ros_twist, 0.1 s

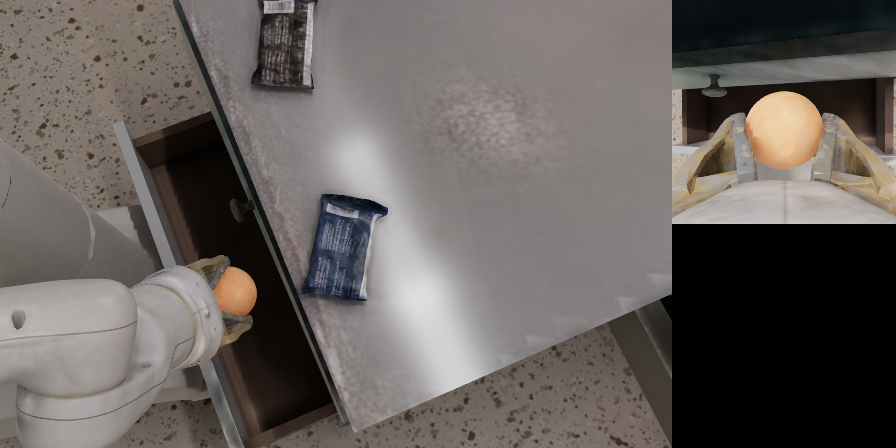R 245 -130 -100, 36 32 -88, 19 -94 -27, 58. Camera 329 -299 625, 6 30 -95, 98 -19 0

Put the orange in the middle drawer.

twist: {linear: {x: 0.005, y: 0.009, z: -0.141}, angular: {x: 0.00, y: 0.00, z: 0.00}}
gripper: {position: 0.018}
